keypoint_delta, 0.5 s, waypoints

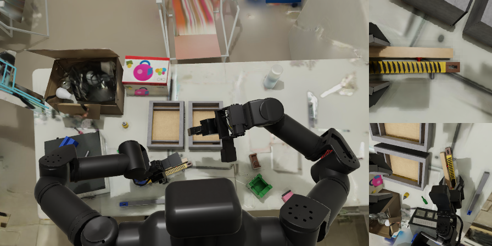R 23 1032 328, -62 78 8, -77 -58 -26, 30. L -109 1290 218, 24 97 10, 38 0 -92, 54. Camera 1308, -1 94 33, 100 1 0

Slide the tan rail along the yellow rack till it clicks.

R499499501504504501497499499 L498498502493500518507500482
